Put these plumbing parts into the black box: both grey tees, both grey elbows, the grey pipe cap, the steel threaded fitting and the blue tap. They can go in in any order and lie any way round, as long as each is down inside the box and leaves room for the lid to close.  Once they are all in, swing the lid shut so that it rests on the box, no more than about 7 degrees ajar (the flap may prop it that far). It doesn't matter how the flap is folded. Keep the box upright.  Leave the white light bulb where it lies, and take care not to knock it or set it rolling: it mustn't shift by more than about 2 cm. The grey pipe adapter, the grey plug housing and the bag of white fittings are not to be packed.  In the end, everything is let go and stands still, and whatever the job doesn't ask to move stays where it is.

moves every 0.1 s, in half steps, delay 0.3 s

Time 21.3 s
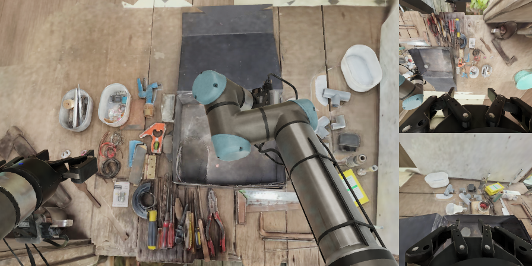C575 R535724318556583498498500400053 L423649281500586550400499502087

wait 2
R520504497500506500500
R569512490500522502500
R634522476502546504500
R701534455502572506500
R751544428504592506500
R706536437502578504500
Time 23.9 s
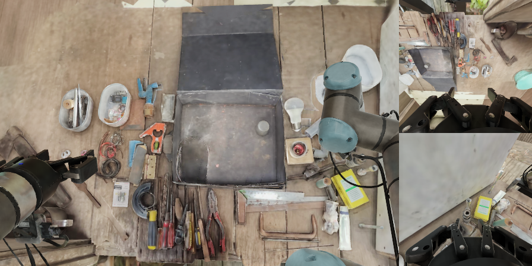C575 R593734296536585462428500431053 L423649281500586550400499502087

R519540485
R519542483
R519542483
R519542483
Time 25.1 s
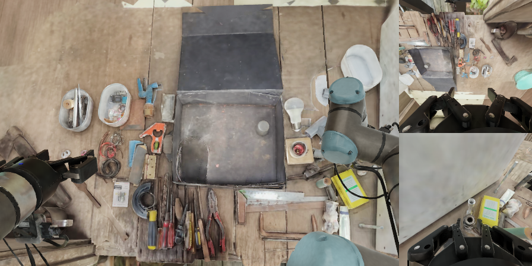C575 R598745292536586463428500431047 L423649281500586550400499502087

hold
R502502500500500500482
R502502500500500500483
R500502500500500500483
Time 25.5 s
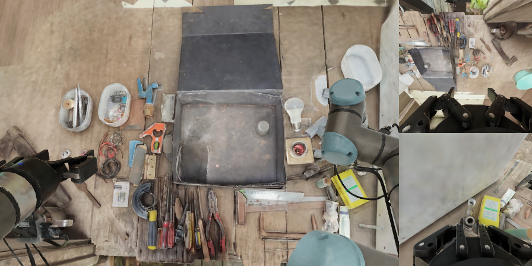C575 R599746291536586463427500431031 L423649281500586550400499502087

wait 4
R500490500
R500478500
R500466500
R502456502
R502452504
R502450504
R502450504
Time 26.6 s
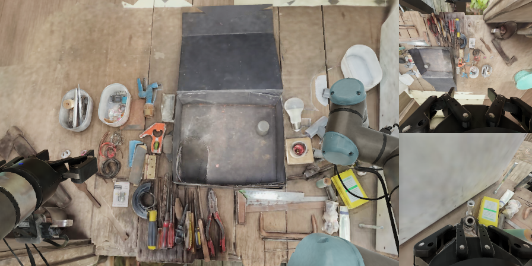C575 R599744291536585462427500431031 L423649281500586550400499502087

R502448504
R502458502
R502470502
R500482502
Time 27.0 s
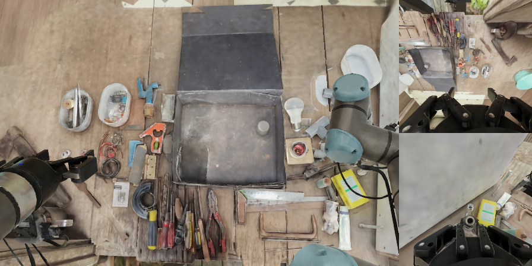C575 R599739291536585462427500431031 L423649281500586550400499502087

R502490502
R500494502
R502496504
R502496504
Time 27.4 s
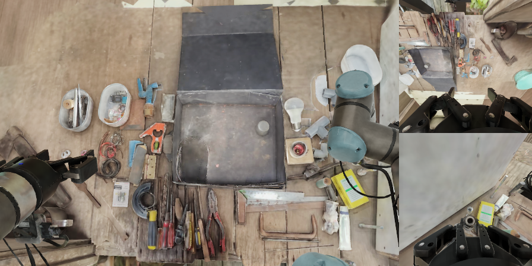C575 R599735291536585462427500431031 L423649281500586550400499502087

R502498504
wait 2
R483494509
R438478526502498502490
R369456544
R292430553
R228404547
R271418534
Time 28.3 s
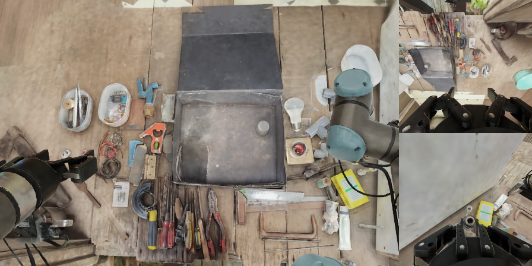C575 R595733293535586463428500431031 L423649281500586550400499502087

R249406510
R246400488
R301420483
R312422470
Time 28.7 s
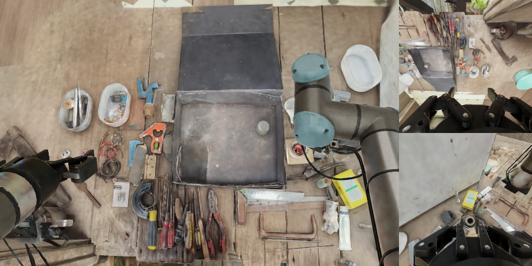C575 R566723298535586463428500431031 L423649281500586550400499502087

R354436469498500498490
R397454475
R435470484
R464484492
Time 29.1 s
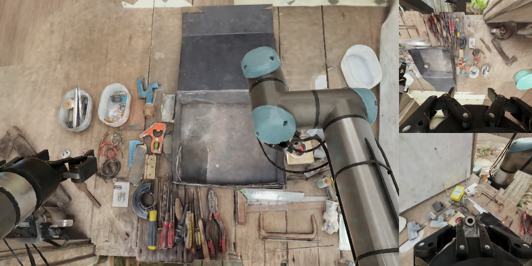C575 R541713296535586463428500431031 L423649281500586550400499502087

R482492497
R492496499
hold
R506502502
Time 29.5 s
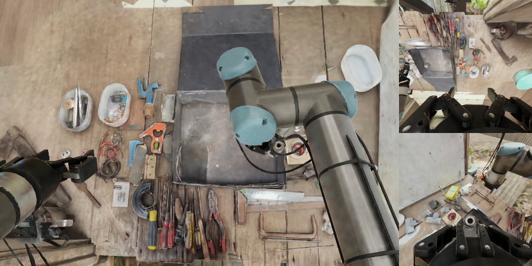C575 R533710294536585462428500431031 L423649281500586550400499502087

R508504503
R508504503
R508506503
R508506503
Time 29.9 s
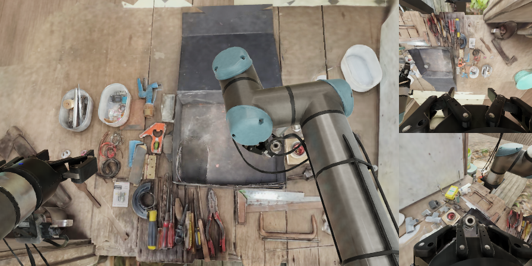C575 R532709294536585462428500431031 L423649281500586550400499502087

R510506503
R510504503
R510504503
R506526504
R500576506
R490642505
R482698499
R479720489
R483694485
R491640485
R499588488
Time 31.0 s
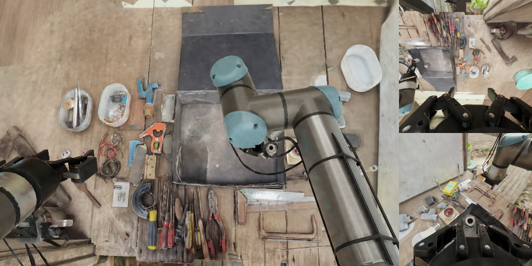C575 R530723294536585462428500431031 L423649281500586550400499502087

R504548492
R506526496
R508514499
R508510499
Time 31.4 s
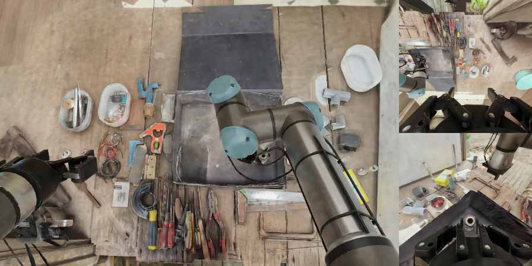C575 R527741293536585462428500431031 L423649281500586550400499502087

R510508499
R510506499
R510506499
R510506501
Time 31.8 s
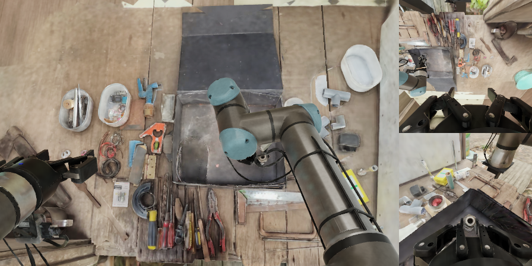C575 R527743293536585463428500431031 L423649281500586550400499502087

R510506501
R510506501
R510506501
R510504501
R510504499
R508504499
R506502500
R504500500
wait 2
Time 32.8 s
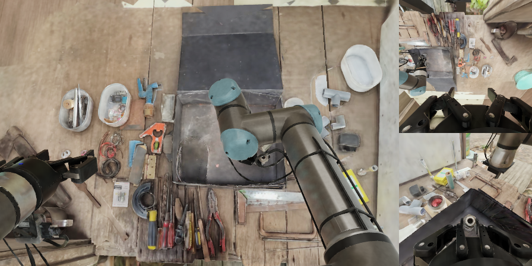C575 R528743292536585462428500431031 L423649281500586550400499502087

R502498502500500500515
R500496502500500500515
R500496502500500500515
R500496502500500500515
R500496502500500500508
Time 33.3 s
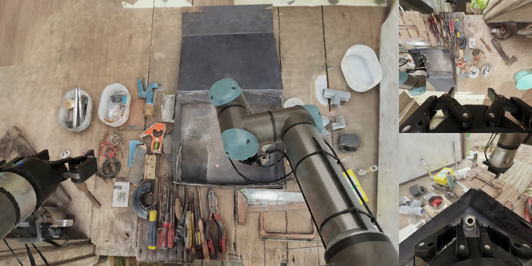C575 R528743292536585462428500431031 L423649281500586550400499502087

hold
hold
hold
hold
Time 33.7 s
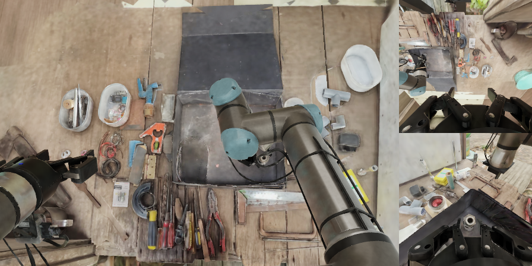C575 R528743293536585462428500431046 L423649281500586550400499502087

R500480502506502504500
R496434506519506515500
R492372505536510528500
R488314499554512539500
R487278491565512546500
R485274481567510546500
R487312479558508538500
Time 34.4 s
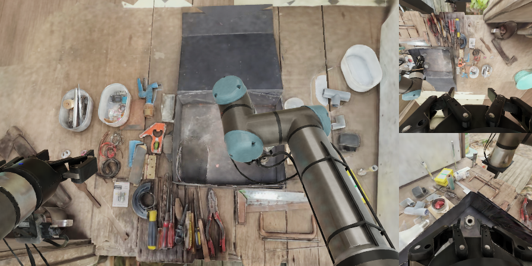C575 R528736293530590468426500432046 L423649281500586550400499502087

R491370481541504525500
R495424488525502516500
R497462492514500507500
R498482496506500504500
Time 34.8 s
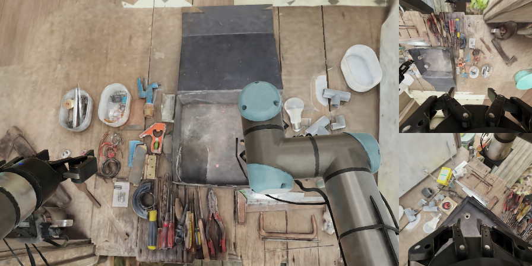C575 R526710292512599492423504436046 L423649281500586550400499502087

R498494498
hold
hold
hold
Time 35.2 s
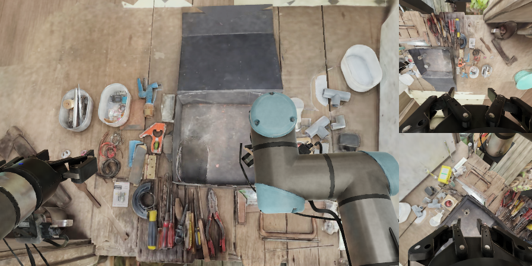C575 R525703291507600500422505437046 L423649281500586550400499502087

hold
R519518517
R572564561
R647626610
R638618599
R701664615
R659628582
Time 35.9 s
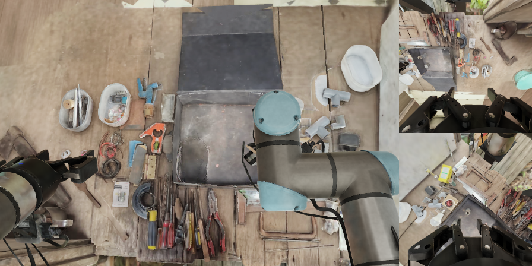C575 R528705294507600500422505437046 L423649281500586550400499502087

R707664581
R659626556
R683642546
R660626530
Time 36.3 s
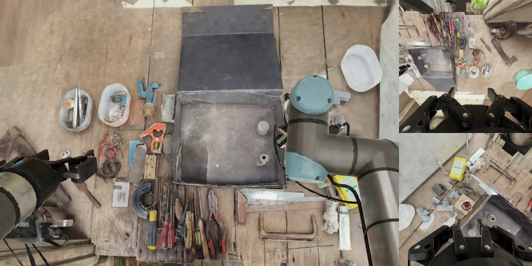C575 R551724308507600500422505437046 L423649281500586550400499502087

R621594518
R580564509
R544536503
R520518501
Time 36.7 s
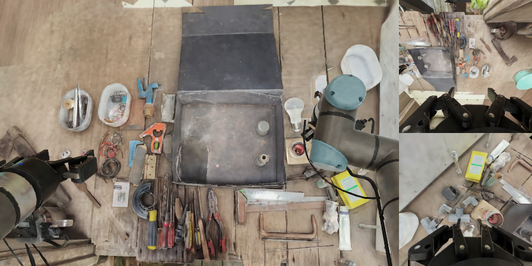C575 R572740314507600500422505437046 L423649281500586550400499502087

R510510501
R504504500
hold
hold
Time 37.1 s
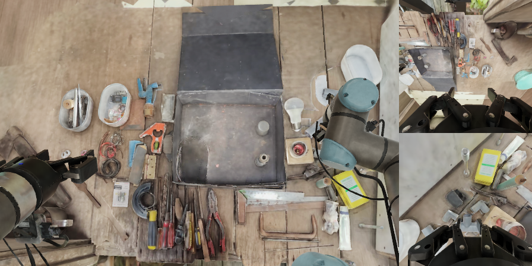C575 R577744314507600500422505437046 L423649281500586550400499502087

hold
R502512502500502500492
R504520502500506500492
R504528502500506500492
R504534502
R502536502
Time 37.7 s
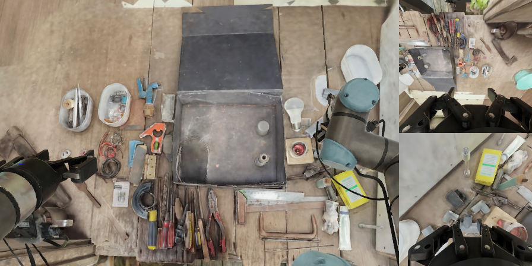C575 R577744314507600500422505437046 L423649281500586550400499502087

R502538500
R502538500
R502538500
R502532500
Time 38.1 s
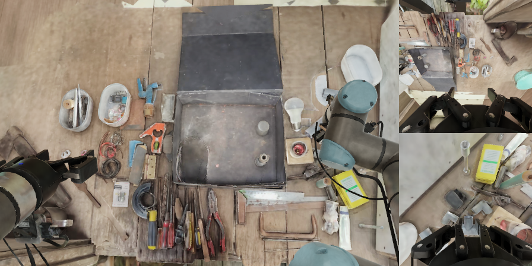C575 R578748314507600500421505439038 L423649281500586550400499502087

R502528500
R502520500
R502514500
R502510500500500500474
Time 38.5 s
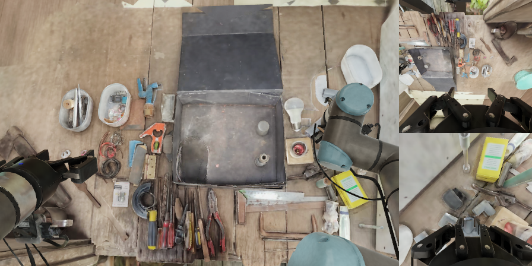C575 R578752314507600500421505439038 L423649281500586550400499502087

R500506500500500500474
R500502500500500500474
hold
R500500500500500500483
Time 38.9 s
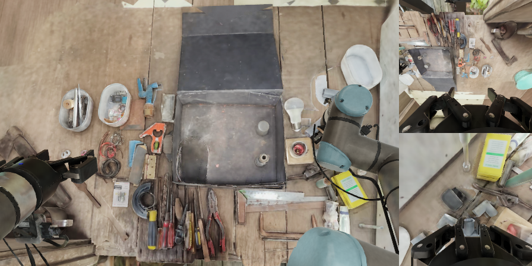C575 R578754314507600500421505439038 L423649281500586550400499502087

R500500500500500500483
R500500500500500500483
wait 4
R500488498
R500476498
R500464498
R500454500
R500448502
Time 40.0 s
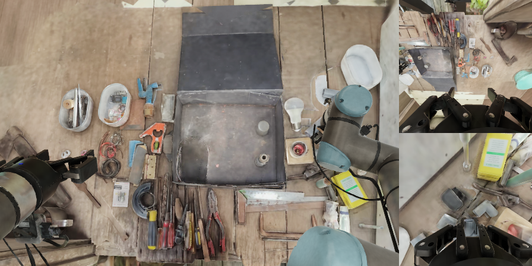C575 R578754314507600500421505439029 L423649281500586550400499502087

R500446502
R500446502
R500444502
R500454502
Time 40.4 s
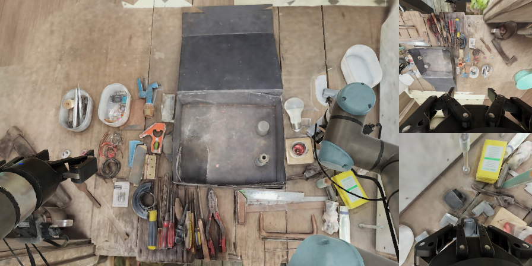C575 R578750314507600499421505439029 L423649281500586550400499502087

R500466502
R500478502
R500486502
R500492502
